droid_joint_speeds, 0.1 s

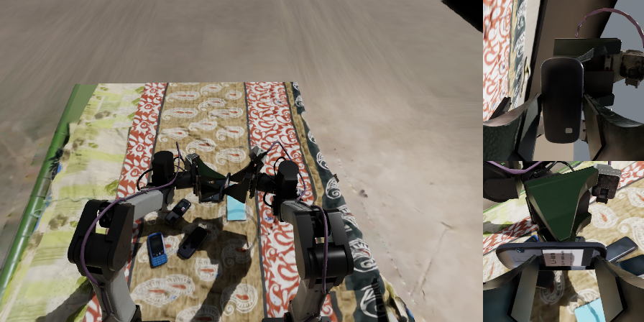R joints 4 104 51 54 -70 18, 388 -40 192, 27 96 1, 92 -26 -31, 63. L joints -10 112 64 27 66 -85, 394 -13 189, 22 -97 -15, 28 -9 96, 47. Camera -59 -61 881, 62 -2 -79, -2 -100 1

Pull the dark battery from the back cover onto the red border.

[0.00, 0.00, 0.00, -0.08, -0.01, 0.00, 0.75, 0.00, 0.00, 0.00, 0.00, -0.01, 0.00, 0.96]
